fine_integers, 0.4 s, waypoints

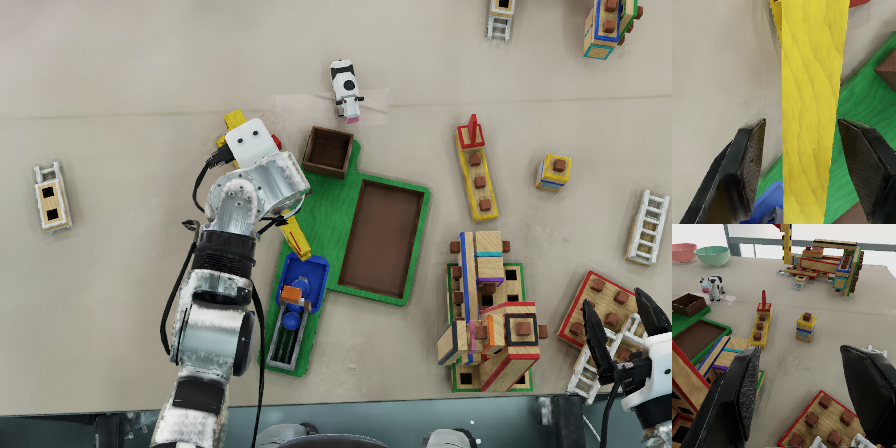R 228 -291 160, 96 20 -19, 20 -98 0, 52. L 396 74 45, 25 8 -97, 45 -89 5, 45. Camera 78 5 928, 31 -1 -95, -2 -100 0
22805,-29142,16024,-23167,-2319,-19056,5219,39616,7405,4536,-30102,-7345,-4083,4545

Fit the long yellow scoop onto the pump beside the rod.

22792,-29126,16009,-23164,-2321,-19049,5298,39603,7507,3436,-29983,-7250,-4106,4504
